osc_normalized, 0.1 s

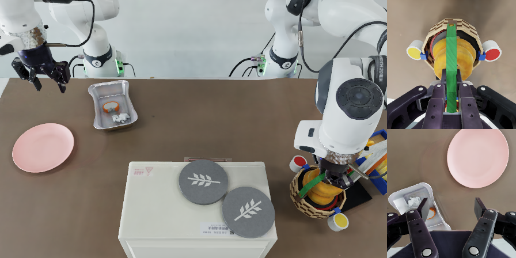R 444 -417 250, 1 -1 -100, -9 -100 1, 66. L 703 328 204, -10 24 -97, -93 -37 0, 15. Camera 1059 -40 887, -59 4 -80, 2 100 3

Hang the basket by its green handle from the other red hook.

[0.000, 0.000, 0.000, 0.000, 0.000, 0.000, -0.52, 0.000, 0.000, 0.000, 0.000, 0.004, 0.001, 1.00]
